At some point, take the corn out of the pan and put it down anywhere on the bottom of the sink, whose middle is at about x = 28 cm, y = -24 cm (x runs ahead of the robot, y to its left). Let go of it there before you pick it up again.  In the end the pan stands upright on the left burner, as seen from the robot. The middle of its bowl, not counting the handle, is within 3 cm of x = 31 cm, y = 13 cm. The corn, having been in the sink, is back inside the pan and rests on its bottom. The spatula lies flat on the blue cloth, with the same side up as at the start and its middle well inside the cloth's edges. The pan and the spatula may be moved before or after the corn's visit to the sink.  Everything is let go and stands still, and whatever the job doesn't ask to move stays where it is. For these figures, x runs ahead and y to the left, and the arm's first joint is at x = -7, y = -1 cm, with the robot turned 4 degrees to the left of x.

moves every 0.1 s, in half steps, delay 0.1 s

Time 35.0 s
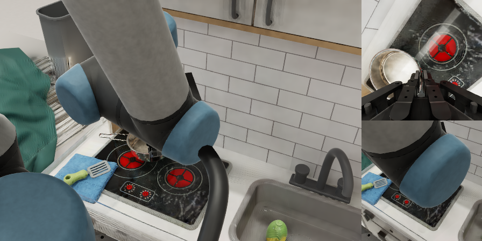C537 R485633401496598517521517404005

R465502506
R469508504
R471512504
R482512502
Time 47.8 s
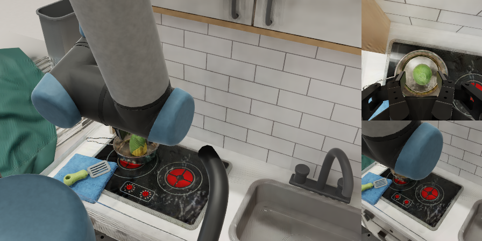C537 R476631413507597524596500470051

R500466500
R500474500
R499476496502500498533
R495476489502500498533
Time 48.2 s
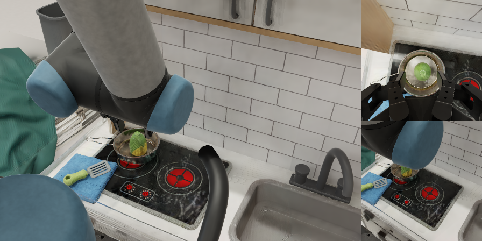C537 R476627413507597524596500470052

R495478491500500498533
R493480489500500500519
R494478487500500500507
R490472481
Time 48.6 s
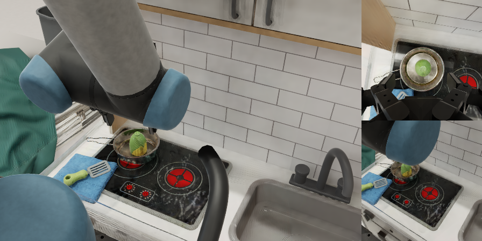C537 R475624411507597525595500470084

R492476483
R495486489
R499494496
hold
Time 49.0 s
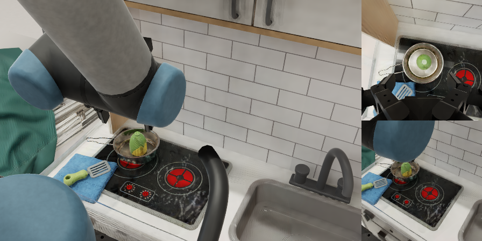C537 R473620408507597525595500470084

hold
hold
hold
hold
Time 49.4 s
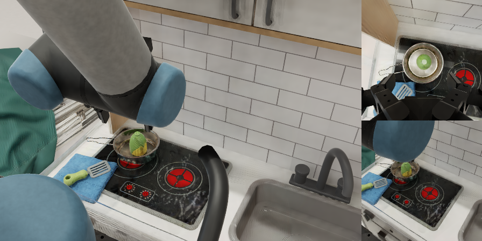C537 R473620408507597525595500470084

hold
hold
hold
hold
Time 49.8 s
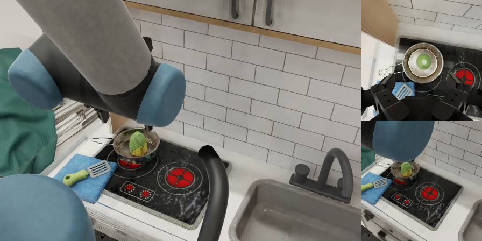C537 R473620408508597525595500470084

hold
hold
hold
hold
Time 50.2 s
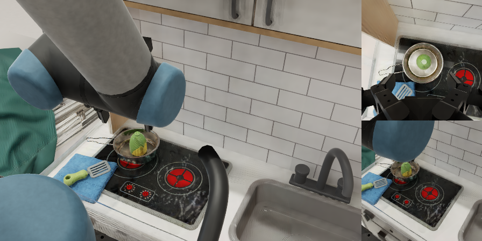C537 R473620408508597525595500470084

done
